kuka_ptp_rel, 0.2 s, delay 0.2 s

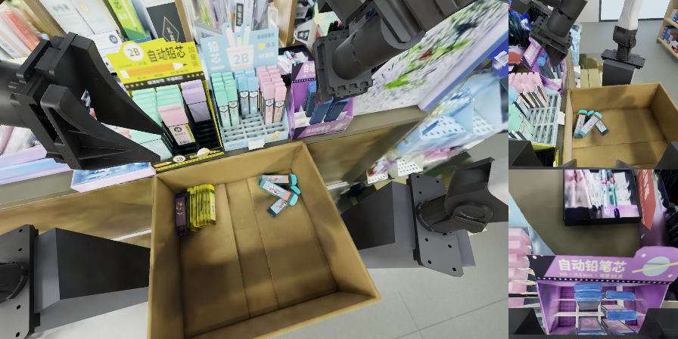R joints -21 79 56 -38 25 34, 252 -225 241, 61 0 -79, 6 -100 4, 33. L joints 14 64 46 -12 32 17, 128 89 315, -1 -90 -43, -100 0 1, 44. Camera -42 -28 519, 48 -7 -88, -14 -99 0

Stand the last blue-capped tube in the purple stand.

R: PTP_REL {A1 3.77, A2 -2.92, A3 2.48, A4 -6.19, A5 1.53, A6 2.14}
R: GRIP(39.3)
L: GRIP(44.2)
